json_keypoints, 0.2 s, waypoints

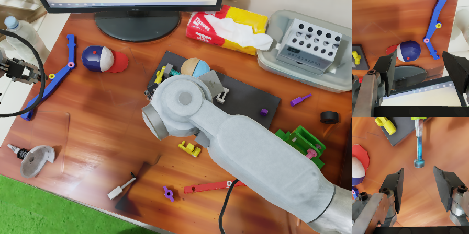R 485 138 91, 27 29 -92, -58 -71 -40, 35. L 431 387 207, 31 -4 -95, 11 99 -1, 55. Camera 240 4 842, 29 10 -95, 32 -95 0
{"right": {"points": [453.6, 102.3, 200.8, 501.3, 157.0, 101.5, 469.5, 118.3, 79.8]}, "left": {"points": [393.3, 391.9, 321.3, 434.8, 424.0, 207.1, 426.6, 349.5, 207.8]}}

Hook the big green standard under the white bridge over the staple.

{"right": {"points": [449.0, 104.1, 199.5, 495.6, 159.6, 99.9, 463.2, 119.9, 78.2]}, "left": {"points": [393.3, 391.9, 321.5, 434.9, 424.3, 207.3, 426.7, 349.3, 207.9]}}
